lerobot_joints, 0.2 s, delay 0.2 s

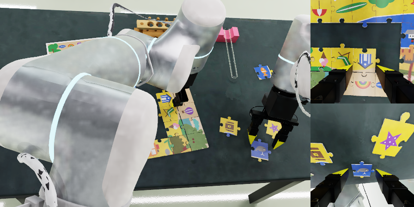R joints 31 -39 -26 109 -11 16 39, 471 -272 26, -49 12 -86, -23 -97 0, 65. L joints -36 -76 38 78 6 43 -125, 635 -10 16, 0 0 -100, 99 17 0, 52. Camera 145 206 850, 48 -16 -86, -7 -99 15
{"right_j1.pos": 31.5, "right_j2.pos": -39.2, "right_j3.pos": -26.3, "right_j4.pos": 109.0, "right_j5.pos": -10.6, "right_j6.pos": 16.0, "right_j7.pos": 39.3, "right_grip.pos": 77, "left_j1.pos": -36.3, "left_j2.pos": -75.6, "left_j3.pos": 38.1, "left_j4.pos": 77.5, "left_j5.pos": 6.4, "left_j6.pos": 42.7, "left_j7.pos": -125.1, "left_grip.pos": 61}

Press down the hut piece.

{"right_j1.pos": 31.5, "right_j2.pos": -39.2, "right_j3.pos": -26.3, "right_j4.pos": 109.0, "right_j5.pos": -10.6, "right_j6.pos": 16.0, "right_j7.pos": 39.3, "right_grip.pos": 77, "left_j1.pos": -36.6, "left_j2.pos": -75.2, "left_j3.pos": 38.1, "left_j4.pos": 77.6, "left_j5.pos": 6.5, "left_j6.pos": 42.4, "left_j7.pos": -125.1, "left_grip.pos": 68}
